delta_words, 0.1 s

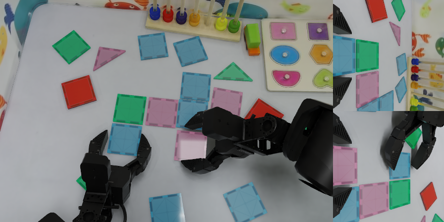R 49 735 184, -61 79 7, 12 0 99, 81. L -101 736 206, 9 53 84, 99 0 -11, 81. Camera 752, 0 94 34, 100 0 0

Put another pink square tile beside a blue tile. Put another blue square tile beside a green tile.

R right 1 up 12 near 1 tipaway 0 open 7 L right 1 up 11 away 1 tipaway 0 open 7
